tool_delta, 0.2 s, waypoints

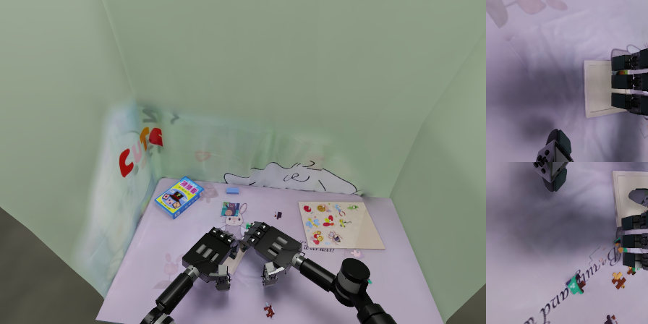R 78 857 319, 10 99 -14, 17 -15 -97, 114, tips -111 -40 144, -163 -176 129, -135 -193 126, -109 -213 118. L -60 845 294, -3 97 -25, -13 24 96, 94, tips -109 49 141, -143 154 132, -118 174 128, -93 194 124. Base. Camera 885, 0 71 71, 100 -1 0

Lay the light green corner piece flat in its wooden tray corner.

R499500501t500500500i500500499m500501499r500500500 L501500503500500500499t500499500m500500500r500499499 B500500500
